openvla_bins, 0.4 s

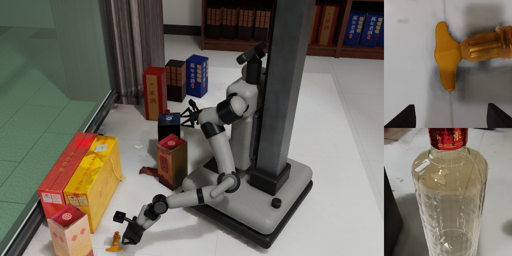R -58 -46 2233, -95 29 9, -10 -56 82, 90. L -279 465 1603, -59 60 54, 19 -54 82, 44. Base. Camera 1379, 0 -83 -56

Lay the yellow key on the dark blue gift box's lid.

128 128 128 128 128 128 255 125 142 135 130 122 125 127 128 128 128
